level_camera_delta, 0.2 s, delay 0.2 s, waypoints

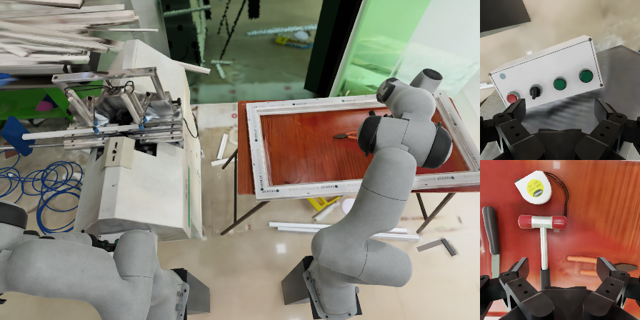R 670 1070 758, -1 100 0, -99 -1 -12, 85. L -563 1128 258, 5 96 26, -97 -1 24, 85. Camera 1231, -2 87 49, 100 2 0

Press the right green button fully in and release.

R500499501499500500500 L500498496500500500500
